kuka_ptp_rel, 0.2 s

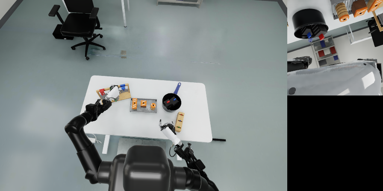R joints -21 -32 75 126 142 -22 -8, 334 -151 195, 88 12 -46, 3 95 30, 81, tips -50 85 194, -51 195 179, -63 128 153, -84 130 144, -104 131 134. L joints -99 36 49 -75 127 15 19, 576 290 138, 47 31 -82, 53 -85 -1, 33, tips 39 124 192, 44 184 194, 56 130 159, 76 134 150, 96 137 141. Camera 67 10 1147, 43 2 -90, 7 -100 2

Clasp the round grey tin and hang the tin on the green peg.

R: GRIP(79.6)
L: PTP_REL {A1 0.57, A2 -0.39, A3 -0.10, A4 0.61, A5 -0.01, A6 0.18, A7 0.10}
L: GRIP(0.0)
